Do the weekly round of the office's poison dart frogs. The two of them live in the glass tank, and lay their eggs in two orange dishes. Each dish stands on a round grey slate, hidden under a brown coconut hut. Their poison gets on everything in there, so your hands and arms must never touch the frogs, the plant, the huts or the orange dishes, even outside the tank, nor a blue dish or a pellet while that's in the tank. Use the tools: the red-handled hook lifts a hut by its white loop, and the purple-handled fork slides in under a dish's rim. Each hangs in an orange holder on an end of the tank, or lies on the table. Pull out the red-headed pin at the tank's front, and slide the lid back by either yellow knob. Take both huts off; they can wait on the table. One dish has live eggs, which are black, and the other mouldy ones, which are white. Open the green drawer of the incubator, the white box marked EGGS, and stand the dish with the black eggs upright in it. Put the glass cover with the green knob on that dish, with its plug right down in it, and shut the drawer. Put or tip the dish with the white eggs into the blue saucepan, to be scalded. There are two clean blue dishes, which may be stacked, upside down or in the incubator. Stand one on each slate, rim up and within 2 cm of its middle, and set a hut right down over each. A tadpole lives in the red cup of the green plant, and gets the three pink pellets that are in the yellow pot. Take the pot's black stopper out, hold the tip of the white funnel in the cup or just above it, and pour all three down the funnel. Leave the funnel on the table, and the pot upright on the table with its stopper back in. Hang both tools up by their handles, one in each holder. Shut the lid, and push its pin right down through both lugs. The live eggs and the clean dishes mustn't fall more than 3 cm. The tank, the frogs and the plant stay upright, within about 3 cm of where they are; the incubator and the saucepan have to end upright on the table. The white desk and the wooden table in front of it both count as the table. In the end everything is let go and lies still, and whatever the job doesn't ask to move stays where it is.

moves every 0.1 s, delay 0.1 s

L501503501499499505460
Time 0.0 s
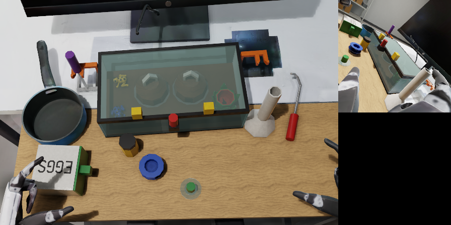C567 R565675293414506551540443572098e595694193 L440679288589495546459447574096e411697189

R499498500 L500505502498498510460
R498498500 L500506504497496514467
R499498500 L500506505496496517484
L502505504496496518495
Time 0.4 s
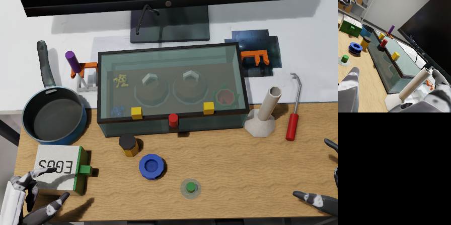C567 R565675293414506551540443572098e595694193 L441681289587510549464444575043e410696188

L502505504497496518500
L503505504497497518500e486491503
L503506505496497518500e485491505
L504505504496498518500
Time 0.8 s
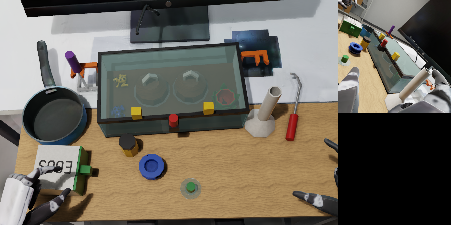C567 R565675293414506551540443572098e595694193 L441685291577535553475440576039e407694189

L505505505497498517500
L505505505497497517500
L505505505496497517500
L506504505496497517500
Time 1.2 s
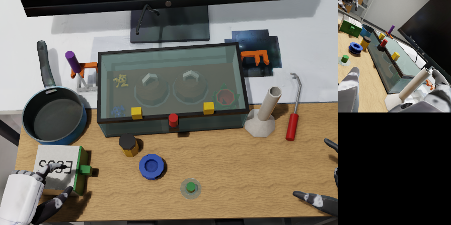C567 R565675293414506551540443572098e595694193 L442688293562557554486440579039e404693192

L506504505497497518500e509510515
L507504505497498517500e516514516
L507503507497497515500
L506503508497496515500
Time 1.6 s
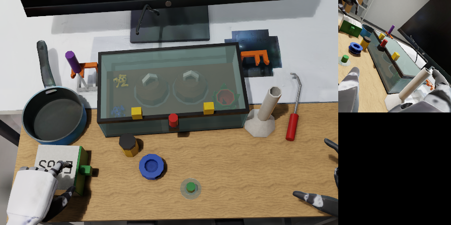C567 R565675293414506551540443572098e595694193 L443691295540575553499443582039e407696197

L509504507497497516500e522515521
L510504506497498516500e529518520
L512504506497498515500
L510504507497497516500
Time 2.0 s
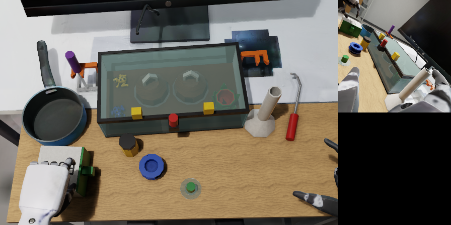C567 R565675293414506551540443572098e595694193 L443694297515585550508448585039e414701204

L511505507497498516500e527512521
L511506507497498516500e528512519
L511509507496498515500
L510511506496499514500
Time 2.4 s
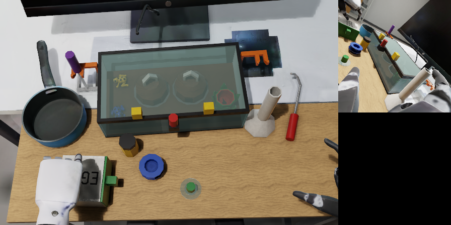C567 R565675293414506551540443572098e595694193 L445697299487588546516456589039e422705212

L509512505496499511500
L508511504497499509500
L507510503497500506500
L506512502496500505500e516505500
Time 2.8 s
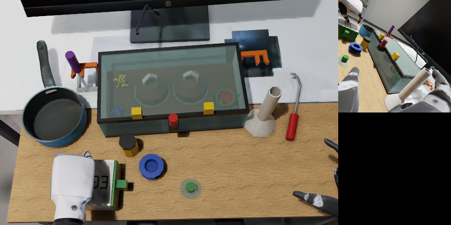C567 R565675293414506551540443572098e595694193 L446699301474586544519460590039e427706215

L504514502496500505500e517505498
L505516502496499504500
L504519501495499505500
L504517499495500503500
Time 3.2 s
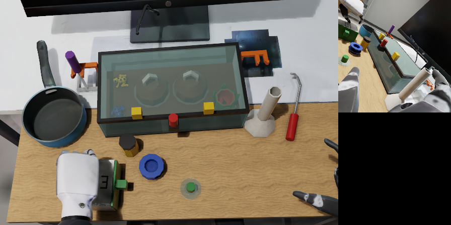C567 R565675293414506551540443572098e595694193 L446699302467583545520460589039e432708216

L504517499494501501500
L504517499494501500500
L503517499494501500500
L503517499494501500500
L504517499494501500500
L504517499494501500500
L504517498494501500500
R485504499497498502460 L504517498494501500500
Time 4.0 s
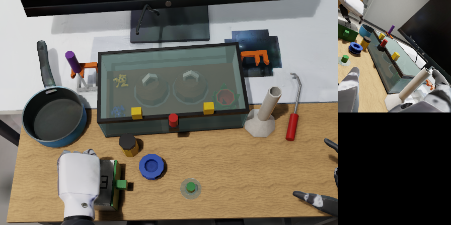C567 R565675293414506551540443572098e595695193 L446699302465582545520460589039e432708216

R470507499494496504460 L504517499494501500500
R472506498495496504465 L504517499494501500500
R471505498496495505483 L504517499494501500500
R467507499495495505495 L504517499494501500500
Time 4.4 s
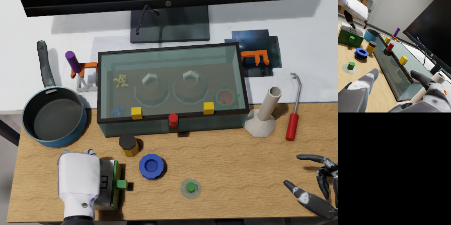C567 R556678293412505548539450577043e592696193 L446699302465582545520460589039e432708216

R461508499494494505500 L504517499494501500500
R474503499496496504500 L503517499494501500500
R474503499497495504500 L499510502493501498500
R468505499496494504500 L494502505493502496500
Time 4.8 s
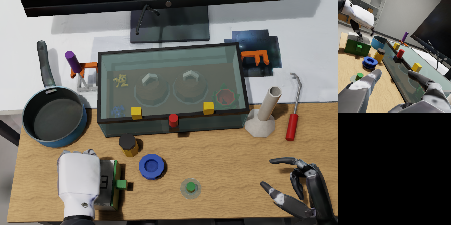C567 R545681293409504541536457583039e587699194 L446699302466583544520460590039e432708216

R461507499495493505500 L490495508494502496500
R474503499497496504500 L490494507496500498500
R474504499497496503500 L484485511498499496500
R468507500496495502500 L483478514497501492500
